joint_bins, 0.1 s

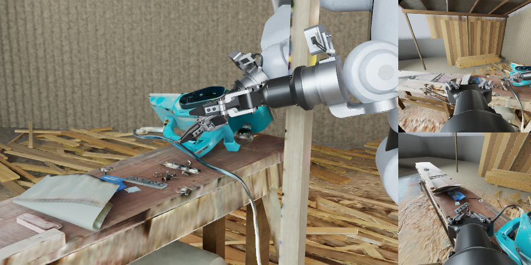R joints -155 -57 95 116 103 1 54, 521 17 94, 75 30 -59, 41 -91 7, 11. L joints 100 -61 -73 -136 -39 34 22, 419 333 242, 93 -25 -27, -26 -96 -3, 90. Camera 259 1249 448, 17 -95 -26, -98 -18 0

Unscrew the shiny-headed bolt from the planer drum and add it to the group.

128 120 121 118 133 138 124 0 128 128 128 128 128 128 128 255
